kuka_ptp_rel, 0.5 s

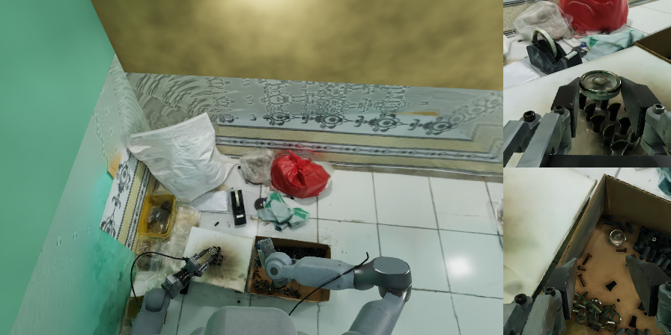R joints -4 55 -71 107 110 -21 57, 397 -27 187, 34 16 -93, 42 -91 -1, 45. L joints 85 -62 -28 -83 -17 -17 36, 406 197 175, 75 -61 -28, -63 -78 0, 35. Camera 53 -2 1568, 49 3 -87, 5 -100 0

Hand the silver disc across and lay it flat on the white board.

R: PTP_REL {A1 -1.45, A2 -0.18, A3 -0.83, A4 -4.55, A5 -1.86, A6 2.34, A7 -3.59}
R: GRIP(46.0)
L: PTP_REL {A1 -1.46, A2 1.65, A3 -2.81, A4 4.48, A5 -2.53, A6 0.46, A7 0.67}
L: GRIP(0.0)
